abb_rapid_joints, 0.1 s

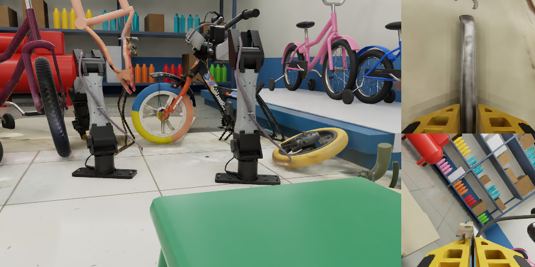R joints 20 95 84 21 -13 -54, 481 -15 430, 82 54 17, 19 -55 82, 2. L joints 33 120 82 -25 13 -4, 430 471 26, 49 7 -87, 51 -83 22, 13. Camera -1040 -187 361, 97 10 -20, 10 -99 1
T_ROB_R: MoveAbsJ [20.2,94.6,83.6,20.7,-12.7,-53.8], vmax, fine, tool0;
T_ROB_R: g_MoveTo 2.1;
T_ROB_L: MoveAbsJ [33.5,120.3,82.3,-24.8,12.7,-4.5], vmax, fine, tool0;
T_ROB_L: g_MoveTo 13.2;

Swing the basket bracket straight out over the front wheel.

T_ROB_R: MoveAbsJ [19.9,94.4,83.1,20.0,-11.7,-55.0], vmax, fine, tool0;
T_ROB_R: g_MoveTo 0.0;
T_ROB_L: MoveAbsJ [33.2,121.0,82.7,-23.3,13.7,-4.3], vmax, fine, tool0;
T_ROB_L: g_MoveTo 0.0;
